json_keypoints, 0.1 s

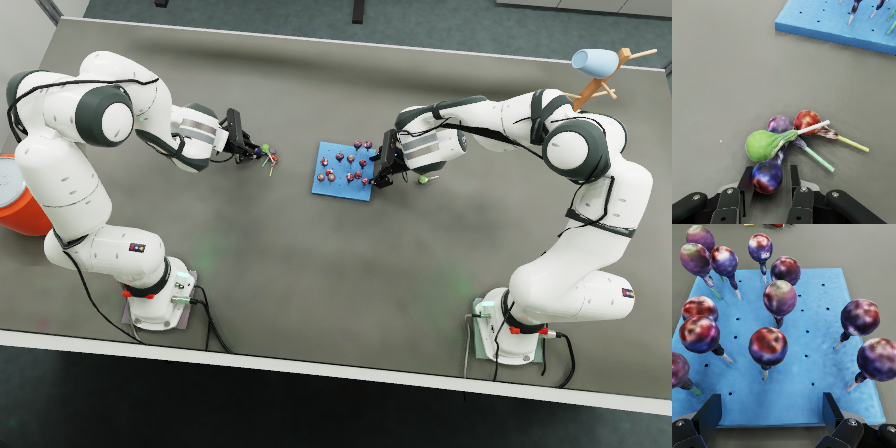R 432 -82 21, 5 67 -74, 100 -7 1, 84. L 469 314 15, 17 -62 -76, -96 -28 1, 34. Camera -200 -5 1206, 34 2 -94, 9 -100 2
{"right": {"points": [425.4, -162.1, 109.5, 379.6, -78.1, 20.3, 483.7, -85.2, 21.2]}, "left": {"points": [448.0, 388.3, 107.0, 442.9, 306.3, 15.5, 494.9, 321.6, 14.9]}}

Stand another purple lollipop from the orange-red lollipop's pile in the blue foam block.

{"right": {"points": [424.2, -164.6, 91.3, 376.5, -81.6, 1.9, 481.2, -87.8, 1.8]}, "left": {"points": [454.3, 384.8, 105.3, 450.1, 303.1, 13.4, 502.3, 318.5, 13.4]}}
